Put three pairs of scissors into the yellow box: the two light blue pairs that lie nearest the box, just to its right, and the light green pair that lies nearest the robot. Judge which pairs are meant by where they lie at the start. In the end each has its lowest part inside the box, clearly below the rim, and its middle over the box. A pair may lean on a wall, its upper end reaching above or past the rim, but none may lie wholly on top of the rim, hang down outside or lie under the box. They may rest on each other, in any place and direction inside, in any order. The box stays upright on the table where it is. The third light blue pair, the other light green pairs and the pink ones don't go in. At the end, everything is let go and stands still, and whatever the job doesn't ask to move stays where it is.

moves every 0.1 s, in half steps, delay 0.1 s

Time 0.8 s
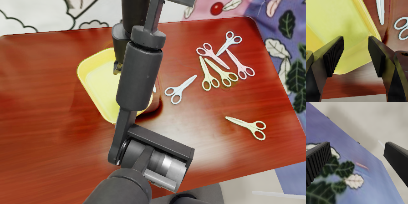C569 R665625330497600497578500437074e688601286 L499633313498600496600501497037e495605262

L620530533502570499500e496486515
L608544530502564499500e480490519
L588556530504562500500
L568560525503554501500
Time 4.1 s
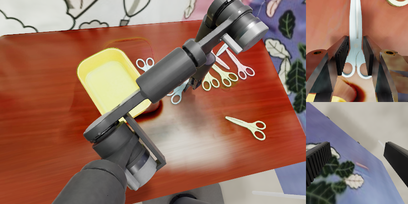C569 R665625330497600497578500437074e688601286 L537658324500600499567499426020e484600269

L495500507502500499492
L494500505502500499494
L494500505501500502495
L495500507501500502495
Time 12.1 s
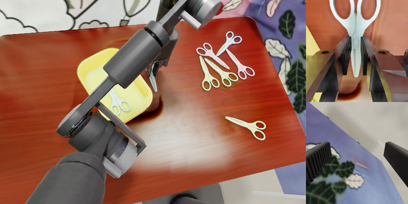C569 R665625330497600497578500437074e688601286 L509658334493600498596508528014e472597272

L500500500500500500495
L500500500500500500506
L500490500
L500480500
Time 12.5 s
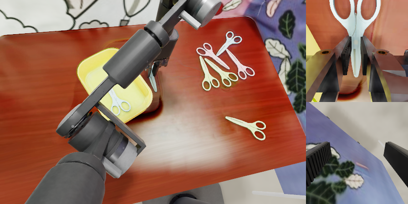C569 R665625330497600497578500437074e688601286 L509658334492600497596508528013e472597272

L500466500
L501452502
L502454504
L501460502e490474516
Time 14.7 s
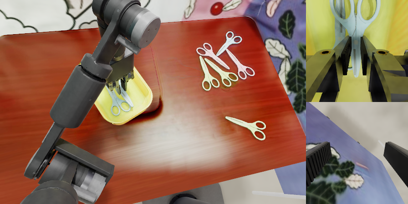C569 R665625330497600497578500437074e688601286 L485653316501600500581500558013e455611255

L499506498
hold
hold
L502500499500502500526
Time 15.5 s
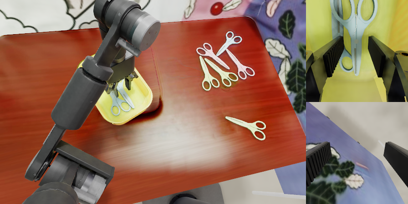C569 R665625330497600497578500437074e688601286 L486655316501600500582500558038e455612254

L500462500
L509438500
L516418501e541476538
L547424497504516498500e555480535
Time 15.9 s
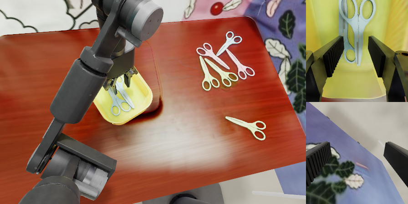C569 R665625330497600497578500437074e688601286 L486645315500600499582501558038e458609258

L582436489505530496500
L596464482505550496500
L604486481506566495500
L602496477508574494500
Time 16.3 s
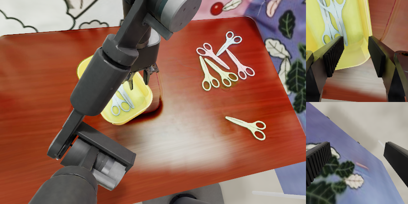C569 R665625330497600497578500437074e688601286 L501634312502600501595498532038e467605264

L602500477508582494500
L601502475508586494500
L600502473508588494500e543504501
L599508474510590493500e532500502
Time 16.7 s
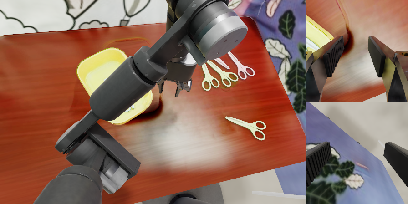C569 R665625330497600497578500437074e688601286 L523634307509600503594493467038e471604266

L605516473509590491500
L597522475508590494500
L593528477509588496500
L591534478509584496500
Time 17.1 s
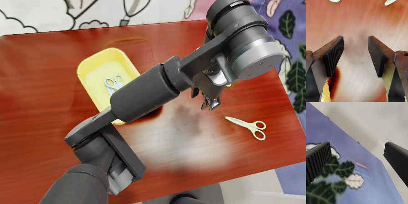C569 R665625330497600497578500437074e688601286 L546638301518598501548492413038e476603268

L591536476509582496500
L590534479507574497500e553494503
L590534479505568497500e566498499
L588530475503550496500
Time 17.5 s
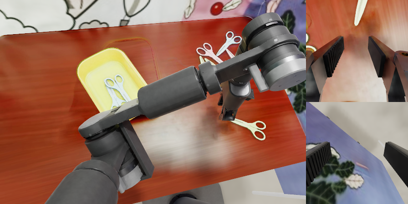C569 R665625330497600497578500437074e688601286 L565646297520598495488498401038e483600270

L576528478503534496500
L565524482501518497500
L553518485e556512477
L541514489e550516476
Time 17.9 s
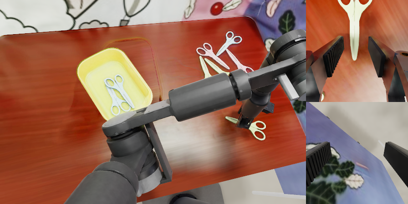C569 R665625330497600497578500437074e688601286 L581651293521597492467500406038e494599269

L537510484
L516504492
L505500497
hold
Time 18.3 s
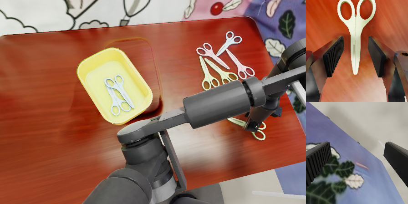C569 R665625330497600497578500437074e688601286 L586653292521597492467499406038e500600266

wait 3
L503508501
L506518499
L504520498
L501518497
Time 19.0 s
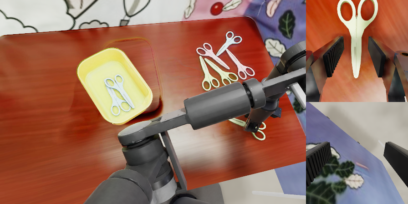C569 R665625330497600497578500437074e688601286 L587655292521597492467499406038e501601266

L499512498500502500495e510514484
L500508500500500500495e512514483
L505504496500498500492
L501502497500500500492
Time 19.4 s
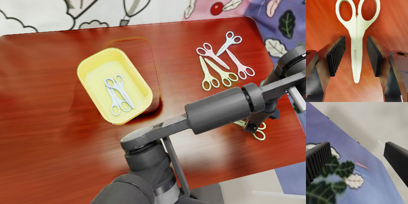C569 R665625330497600497578500437074e688601286 L587658292522597492466500406032e502603263

L500500500500502500492
L498500501500500500492
L500500500500500500492
L500500500500500500492
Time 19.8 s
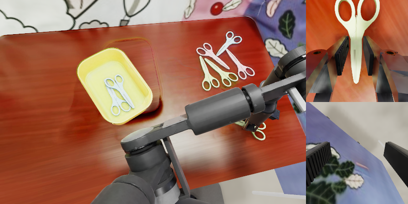C569 R665625330497600497578500437074e688601286 L587658291521597492466500406020e502603263

L500500500500500500492
L500500500500500500494
L500500500500500500495
L500500500500500500495
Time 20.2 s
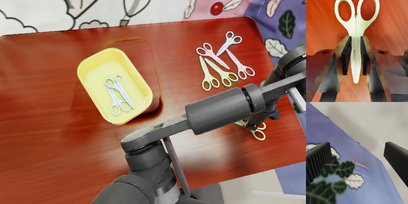C569 R665625330497600497578500437074e688601286 L587658291521597492466500406013e502603263

L500500500500500500495
L498492501500500500506
L498480501
L500464500
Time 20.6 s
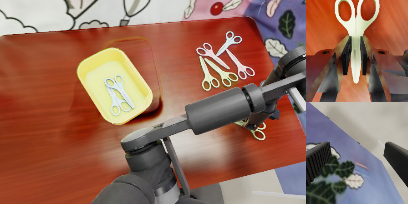C569 R665625330497600497578500437074e688601286 L587657291521597492466500406013e502603264

L503452501
L504454503
L502458504
L499476503
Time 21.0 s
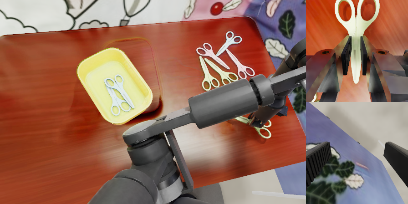C569 R665625330497600497578500437074e688601286 L587648291521597492466499406013e503599266

L499494503
hold
hold
L477492507
L452486512
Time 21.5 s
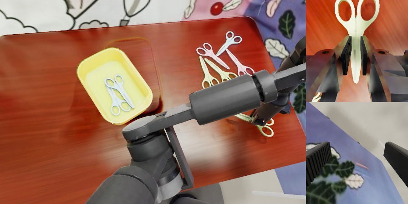C569 R665625330497600497578500437074e688601286 L586646292521597492466500406013e501598268

L419478521500508500500
L392474526500518500500
L381470534501522502500
L374468534501524502500
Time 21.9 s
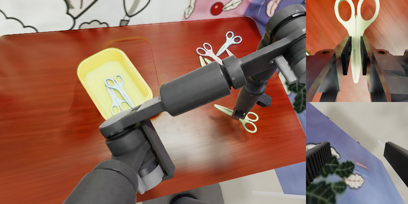C569 R665625330497600497578500437074e688601286 L569641295520597489457499410013e489598271

L373470535502526499500
L373474535502526499500
L371478536501526502500
L371482536501528502500
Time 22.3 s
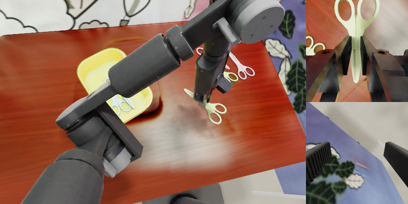C569 R665625330497600497578500437074e688601286 L543635301518597485437500422013e471594274

L370486534501526502500
L369488533501522502500
L370492534501520502500
L367498533501518502500e430484485
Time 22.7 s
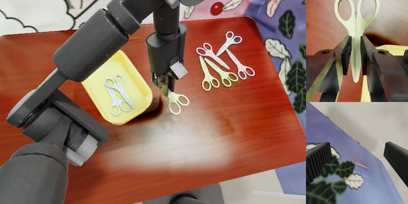C569 R665625330497600497578500437074e688601286 L516632308515597483422501438013e453588274

L371514532500508500500e434494474
L378528528
L397552521
L417570516
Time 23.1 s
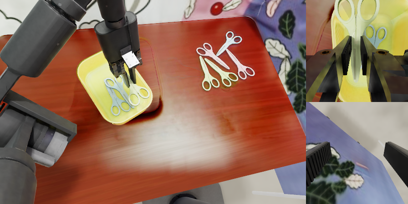C569 R665625330497600497578500437074e688601286 L490636314514597482417501444013e439586269

L447572506
L471568501
L488552499
L496536495
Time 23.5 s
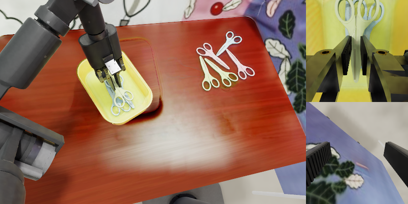C569 R665625330497600497578500437074e688601286 L481650317514597482418501443013e434590264

L498518496
L499506498e509508500
Le509506500
hold
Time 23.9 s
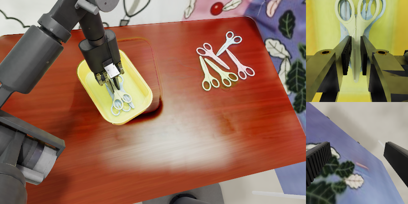C569 R665625330497600497578500437074e688601286 L480653317513597482418500442013e434592263

hold
hold
L500498500500500500526
L500498500498500501526
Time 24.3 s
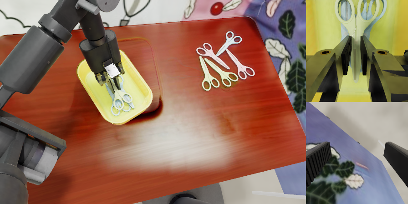C569 R665625330497600497578500437074e688601286 L480653317513597482418500442016e435592263

L501496502500500500519
L501494502
L500470500504500505500
L500446500508500507500
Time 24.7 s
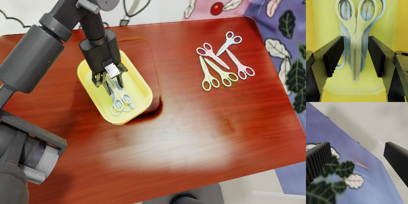C569 R665625330497600497578500437074e688601286 L480652316513597482418500442037e435591263

L499414503512500507537
L499392503515500508537
L500400504516502510526
L502412504516502510508
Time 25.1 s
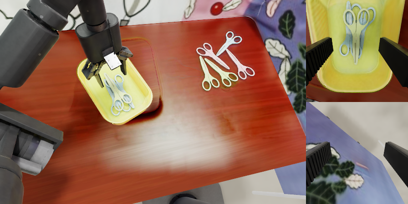C569 R665625330497600497578500437074e688601286 L480634316506599490418499442070e434587266

L504434503515502508500
L502454504512502507500e510490511
L500476500506500504500e510498506
L504492500
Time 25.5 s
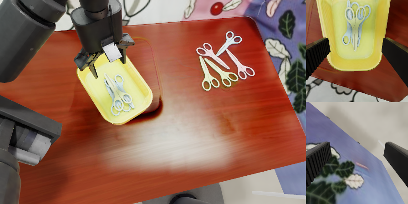C569 R665625330497600497578500437074e688601286 L479622316500600499418499443073e434582269

hold
hold
hold
hold
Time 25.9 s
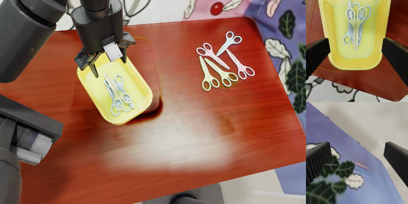C569 R665625330497600497578500437074e688601286 L480621316500600499418500443073e435582269

hold
hold
hold
hold
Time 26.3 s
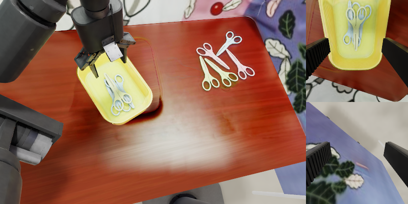C569 R665625330497600497578500437074e688601286 L480621316500600499418500443073e435582269

hold
hold
hold
hold
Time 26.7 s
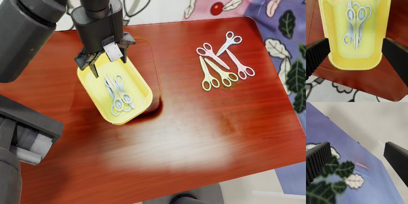C569 R665625330497600497578500437074e688601286 L480621316500600499418500443073e435582269

done
